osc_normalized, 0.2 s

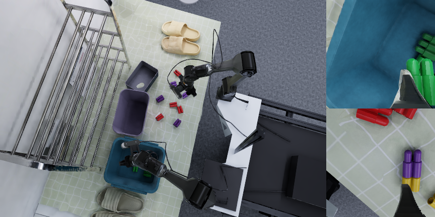R 221 -231 93, -1 0 -100, 76 -65 -1, 41. L 403 220 145, 35 7 -93, -82 -46 -34, 28. Camera 239 219 1309, 6 -25 -97, -97 -26 0

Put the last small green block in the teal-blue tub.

[0.000, 0.000, 0.000, 0.000, 0.000, 0.000, 0.17, 0.069, 0.148, -0.246, 0.057, 0.045, -0.049, 1.00]
